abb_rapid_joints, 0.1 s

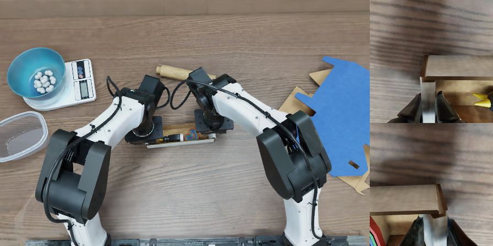R joints 32 122 85 -55 0 27, 333 -55 27, -1 0 -100, 5 -100 0, 18. L joints -20 111 69 -50 -1 -25, 311 139 26, -2 3 -100, 8 -100 -3, 8. Camera 26 22 900, 36 0 -93, -2 -100 -1
T_ROB_R: MoveAbsJ [32.0,121.7,85.4,-55.2,0.3,27.4], vmax, fine, tool0;
T_ROB_R: g_MoveTo 18.0;
T_ROB_L: MoveAbsJ [-19.8,110.7,68.9,-49.8,-0.9,-24.6], vmax, fine, tool0;
T_ROB_L: g_MoveTo 8.5;

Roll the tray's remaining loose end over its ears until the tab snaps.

T_ROB_R: MoveAbsJ [32.0,121.6,85.7,-55.4,0.4,27.4], vmax, fine, tool0;
T_ROB_R: g_MoveTo 12.3;
T_ROB_L: MoveAbsJ [-19.5,110.4,68.5,-49.1,0.6,-24.6], vmax, fine, tool0;
T_ROB_L: g_MoveTo 3.1;
